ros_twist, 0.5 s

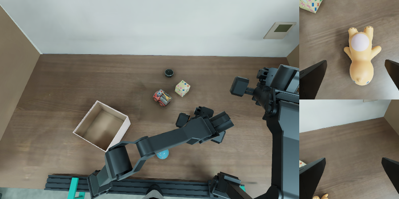R 341 -350 298, 72 -24 -65, -30 -95 2, 86. L 249 -175 119, 45 -21 -87, -39 -92 2, 86. Camera 10 21 832, 45 3 -89, 3 -100 -2

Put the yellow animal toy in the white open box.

right_twist: {linear: {x: 0.000, y: 0.000, z: 0.000}, angular: {x: 0.00, y: 0.00, z: 0.00}}
right_gripper: {position: 0.086}
left_twist: {linear: {x: -0.027, y: -0.020, z: -0.019}, angular: {x: 0.03, y: 0.00, z: -0.03}}
left_gripper: {position: 0.086}
